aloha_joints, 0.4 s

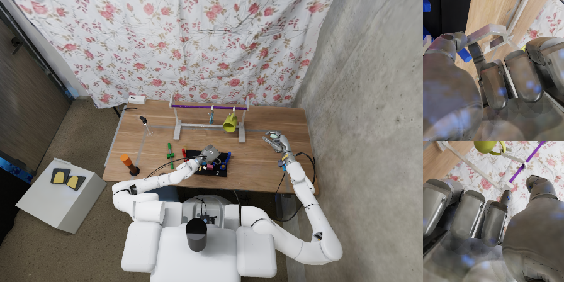R joints -116 -60 45 -126 50 -2 -1, 488 -316 348, 42 86 -29, -82 49 30, 28, tips -62 -142 236, -58 -178 236, -29 -143 139, -8 -144 135, 11 -149 126. L joints 28 52 71 -125 72 21 -15, 464 -37 113, 46 -3 -89, 76 -51 40, 3, tips -57 160 215, -58 172 217, -33 154 124, -12 156 120, 8 162 113. Camera -193 -43 1420, 51 2 -86, 5 -100 0
[0.489, 0.916, 1.241, -2.181, 1.251, 0.359, -0.266, 0.03, -0.057, 0.160, 0.215, -0.058, 0.172, 0.217, -0.033, 0.154, 0.124, -0.012, 0.156, 0.120, 0.008, 0.162, 0.113, -2.016, -1.052, 0.786, -2.197, 0.873, -0.043, -0.009, 0.29, -0.062, -0.142, 0.236, -0.058, -0.178, 0.236, -0.029, -0.143, 0.139, -0.008, -0.144, 0.135, 0.011, -0.149, 0.126]

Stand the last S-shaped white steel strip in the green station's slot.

[0.370, 0.999, 1.266, -2.176, 1.387, 0.163, -0.207, 0.00, -0.057, 0.160, 0.216, -0.058, 0.172, 0.217, -0.033, 0.154, 0.124, -0.012, 0.156, 0.120, 0.008, 0.162, 0.113, -2.016, -1.052, 0.786, -2.197, 0.873, -0.043, -0.009, 0.32, -0.062, -0.142, 0.236, -0.057, -0.177, 0.236, -0.029, -0.143, 0.139, -0.008, -0.144, 0.134, 0.011, -0.149, 0.126]
